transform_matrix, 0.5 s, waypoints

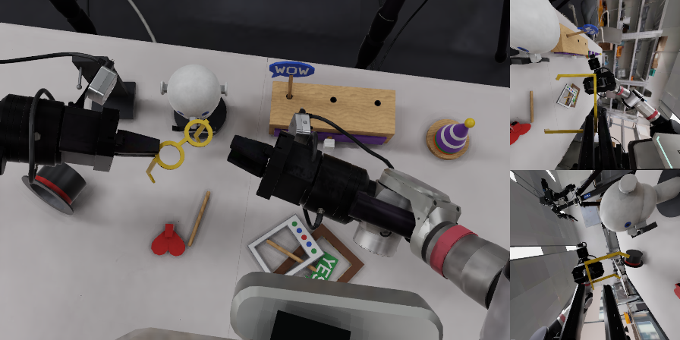R 336 65 196, 24 97 7, -33 14 -93, 22. L 314 185 237, 7 -94 -32, 4 -32 95, 4. Camera 129 11 934, 24 3 -97, 13 -99 0
right matrix: 0.912 -0.333 0.237 0.336 -0.199 0.144 0.969 0.065 -0.357 -0.932 0.065 0.196; gripper: 0.022
left matrix: 0.997 0.038 0.069 0.314 0.078 -0.319 -0.945 0.185 -0.014 0.947 -0.321 0.237; gripper: 0.004

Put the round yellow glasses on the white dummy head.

right matrix: 0.913 -0.332 0.237 0.329 -0.198 0.145 0.969 0.041 -0.357 -0.932 0.066 0.195; gripper: 0.023
left matrix: 0.754 -0.656 0.035 0.334 -0.337 -0.432 -0.836 0.180 0.564 0.618 -0.547 0.253; gripper: 0.000
